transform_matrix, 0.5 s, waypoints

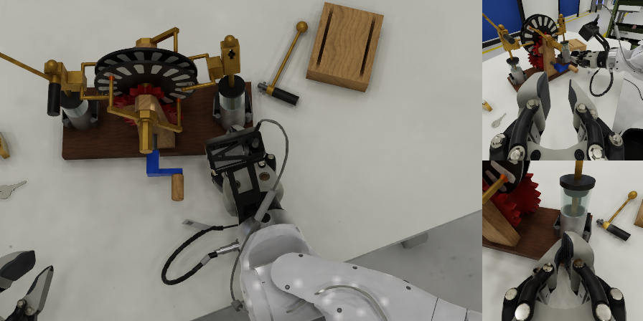R 517 -32 51, 96 1 -26, 1 -100 0, 0. L 390 231 170, 58 -81 4, -81 -58 0, 25. Camera 204 50 925, 30 -9 -95, -29 -96 0
right matrix: 0.263 0.007 0.965 0.517 -0.003 -1.000 0.008 -0.032 0.965 -0.005 -0.263 0.051; gripper: 0.000
left matrix: -0.025 -0.814 0.580 0.390 0.034 -0.581 -0.813 0.231 0.999 -0.001 0.042 0.170; gripper: 0.025

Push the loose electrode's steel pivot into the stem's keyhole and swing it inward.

right matrix: 0.259 0.006 0.966 0.517 0.003 -1.000 0.005 -0.033 0.966 0.001 -0.259 0.051
left matrix: -0.022 -0.818 0.575 0.389 0.026 -0.576 -0.817 0.231 0.999 -0.003 0.034 0.169
